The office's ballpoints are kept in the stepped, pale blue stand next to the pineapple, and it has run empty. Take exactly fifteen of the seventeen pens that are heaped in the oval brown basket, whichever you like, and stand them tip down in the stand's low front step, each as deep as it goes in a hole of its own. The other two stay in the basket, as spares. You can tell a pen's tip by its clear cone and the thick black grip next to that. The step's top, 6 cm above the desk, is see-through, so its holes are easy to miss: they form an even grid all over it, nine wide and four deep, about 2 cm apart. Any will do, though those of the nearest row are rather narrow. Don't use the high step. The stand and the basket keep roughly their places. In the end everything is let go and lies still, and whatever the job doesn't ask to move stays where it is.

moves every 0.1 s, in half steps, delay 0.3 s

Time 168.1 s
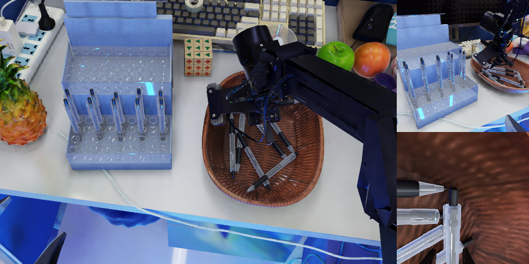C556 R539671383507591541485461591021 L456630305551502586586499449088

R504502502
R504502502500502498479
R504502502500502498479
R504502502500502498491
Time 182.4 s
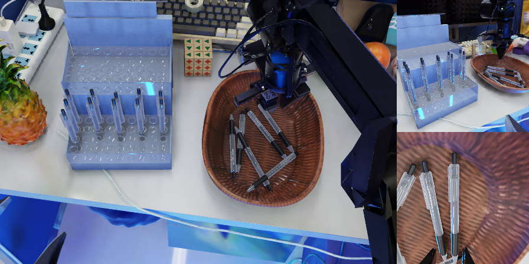C556 R547659372511599505591488541021 L456630305551502586586499449088

R506500490496498496500
R504502492
R502500496
R500494500
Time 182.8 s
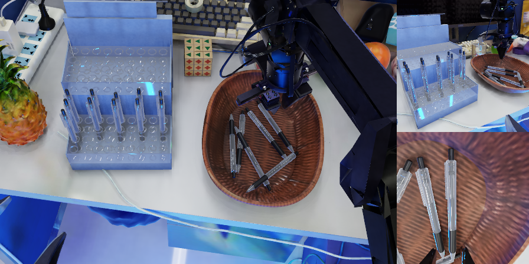C556 R547659371512599503590487541021 L456630305551502586586499449088

R500494500
R500496500
hold
hold
hold
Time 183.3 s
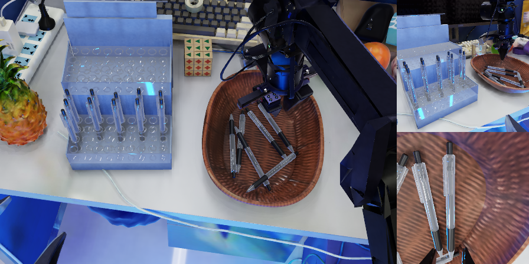C556 R548659371513599503590487542021 L456630305551502586586499449088

hold
R494512508
R489524515
R491546516
R497562512
R501558510
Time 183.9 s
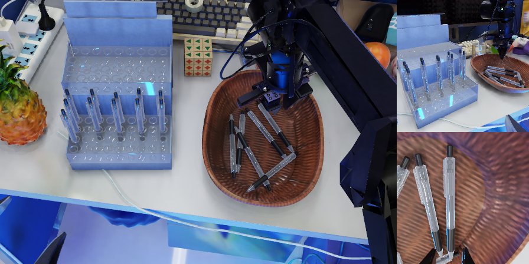C556 R547659373513599504590486542021 L456630305551502586586499449088

R504550508
R506540506
R506534504
R506528502
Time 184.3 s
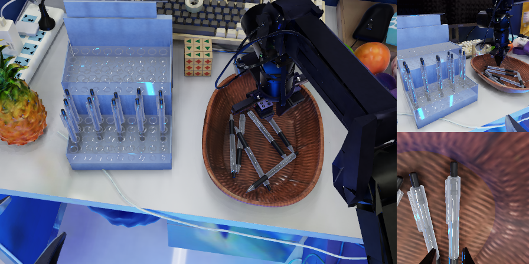C556 R546669374513599504590487542021 L456630305551502586586499449088

R506524502
R504518502
R504516500
R504512498
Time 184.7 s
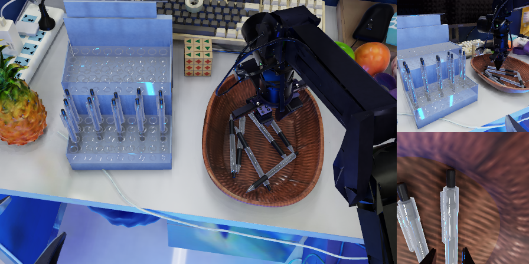C556 R547673374513599504590486542021 L456630305551502586586499449088

R504510498
R502508500498500498480
R502508498498500498480
R502506498498500498492
